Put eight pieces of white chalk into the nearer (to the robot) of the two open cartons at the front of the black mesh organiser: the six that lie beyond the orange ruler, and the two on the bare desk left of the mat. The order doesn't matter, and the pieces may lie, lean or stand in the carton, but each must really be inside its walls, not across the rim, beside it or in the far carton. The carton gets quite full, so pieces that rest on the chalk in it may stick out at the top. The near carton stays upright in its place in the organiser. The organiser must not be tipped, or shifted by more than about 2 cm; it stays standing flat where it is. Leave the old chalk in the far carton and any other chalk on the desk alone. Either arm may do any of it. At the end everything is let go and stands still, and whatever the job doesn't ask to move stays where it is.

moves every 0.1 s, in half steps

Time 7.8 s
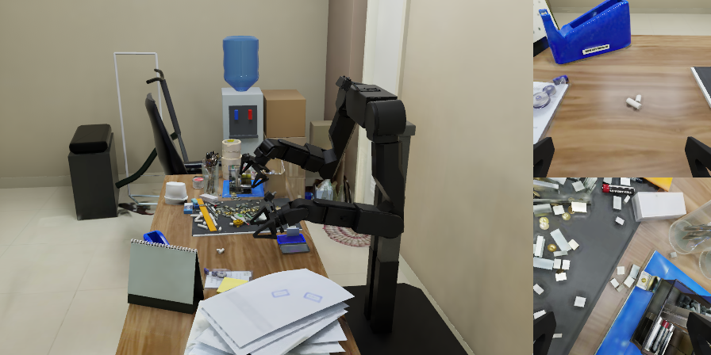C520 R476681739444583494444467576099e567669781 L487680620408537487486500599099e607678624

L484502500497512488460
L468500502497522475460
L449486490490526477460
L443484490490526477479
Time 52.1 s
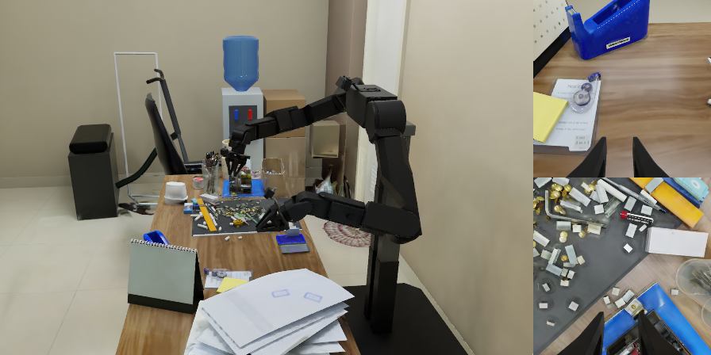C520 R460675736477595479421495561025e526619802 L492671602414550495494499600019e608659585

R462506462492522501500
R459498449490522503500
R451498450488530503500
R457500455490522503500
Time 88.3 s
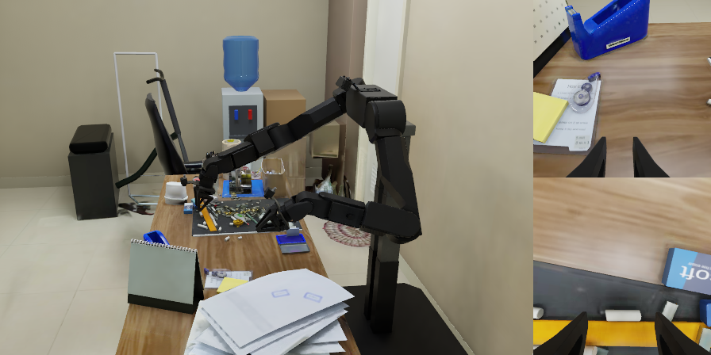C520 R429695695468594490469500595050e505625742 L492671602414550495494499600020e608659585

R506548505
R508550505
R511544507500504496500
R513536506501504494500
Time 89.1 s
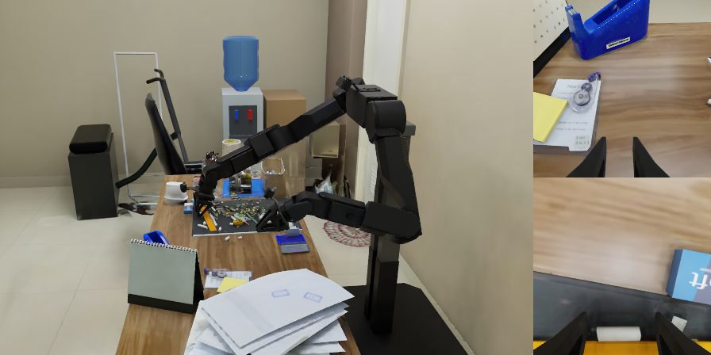C520 R429701695468594491470499595050e506626737 L492671602414550495494499600020e608659585

R510512499500500498472
R508512499500500498472
R508510499500500498483
R506506497500500498491
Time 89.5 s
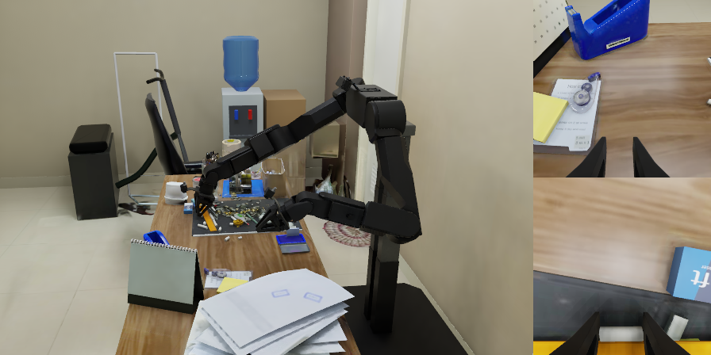C520 R429702696468594491470499595032e506626737 L492671602414550495494499600020e608659585

R506506497500498500491
R506506497500498500491
R498500498500500502490
R492492497498500504490
R486484496497500506490
R482476496
R486446498
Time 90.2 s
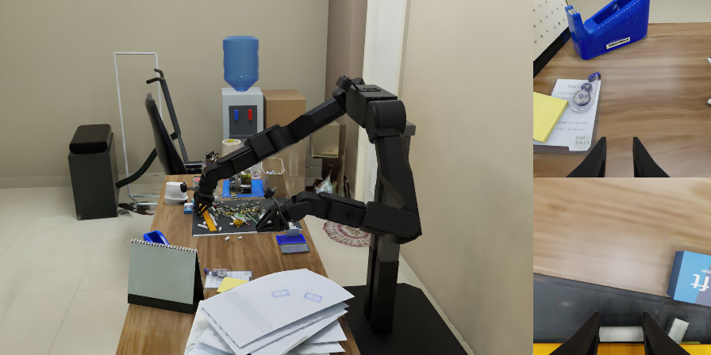C520 R429701695468594491471499596032e506626738 L492671602414550495494499600020e608659585

R486414496
R481420490497494510490
R475450503499498510490
R487480511
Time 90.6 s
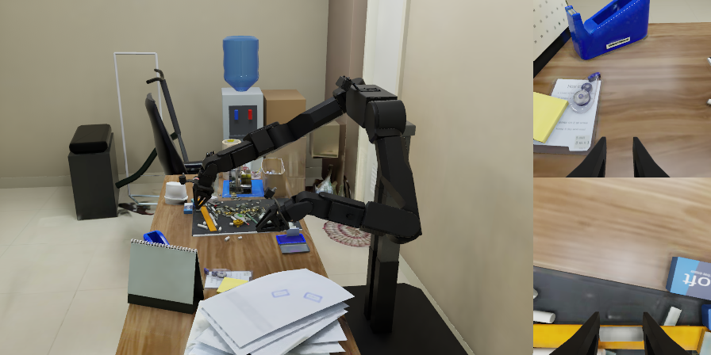C520 R428692693467594489470500595032e505624741 L492671602414550495494499600020e608659585

R491488513
R489488513
R489488511
R491488511
R491490511
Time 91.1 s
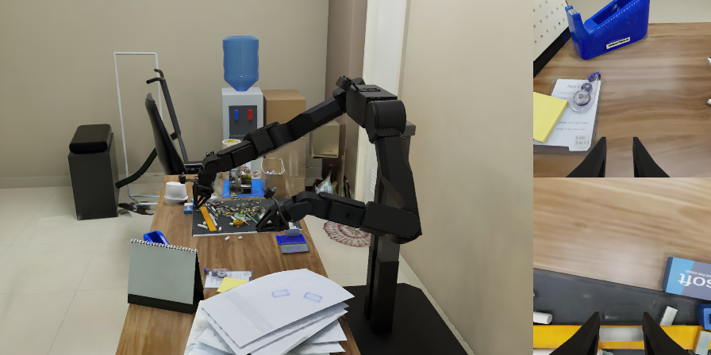C520 R428692694466594490470500595032e505624741 L492671602414550495494499600020e608659585

R493492505
R498496502
hold
hold
R516480518
